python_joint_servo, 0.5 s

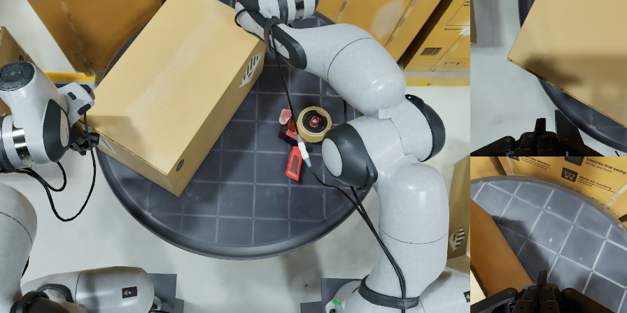R joints 14 46 9 -65 -7 129 -3, 794 -20 207, 31 12 -94, 42 -91 3, 0. L joints 8 -29 7 -156 5 126 12, 351 410 211, 0 0 -100, 0 -100 0, 0. Camera -15 32 1179, 35 0 -94, 3 -100 1
right.servo_j([0.251, 0.798, 0.149, -1.139, -0.120, 2.256, -0.046])
right.gripper.move(0.000)
left.servo_j([0.148, -0.508, 0.131, -2.714, 0.084, 2.198, 0.209])
left.gripper.move(0.000)

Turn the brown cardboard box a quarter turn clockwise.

right.servo_j([0.261, 0.750, 0.158, -1.192, -0.123, 2.173, -0.022])
left.servo_j([0.093, -0.396, 0.123, -2.631, 0.066, 2.219, 0.163])
